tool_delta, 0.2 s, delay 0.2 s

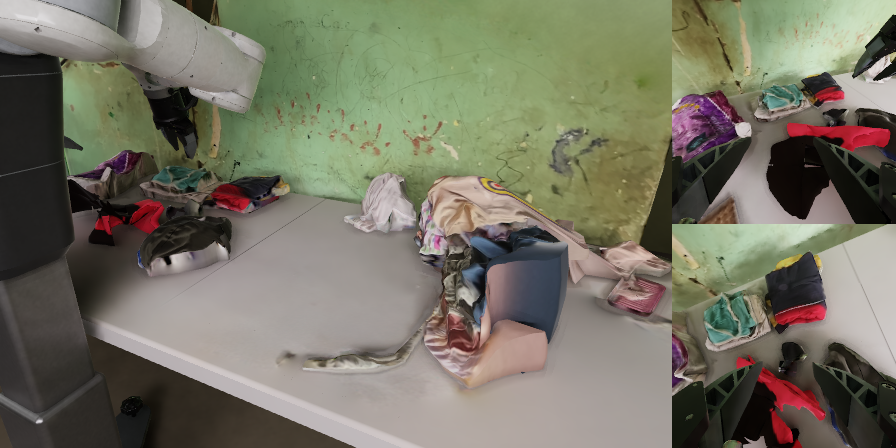R -380 252 1056, 4 93 38, 75 22 -63, 63. L -663 244 1082, 59 58 56, 68 2 -73, 80. Camera 442, 0 39 92, 100 0 0

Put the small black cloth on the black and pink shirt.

R507496484500501500501
